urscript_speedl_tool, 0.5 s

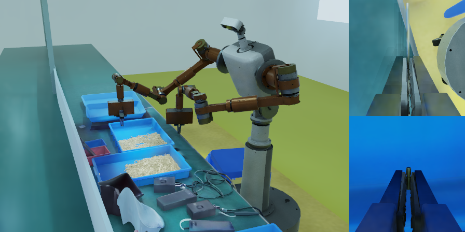R -325 803 2052, 0 100 0, -98 0 -22, 2. L 28 818 1974, -1 97 23, 100 -1 6, 0. Camera 848, 0 34 94, 100 0 0

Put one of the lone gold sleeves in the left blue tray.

speedl(in_tool([-0.002, 0.002, -0.033, 0.00, 0.00, 0.00]), a=5) # right
rq_move(255) # right
speedl(in_tool([0.018, 0.008, -0.065, 0.00, 0.00, 0.00]), a=5) # left
rq_move(255) # left
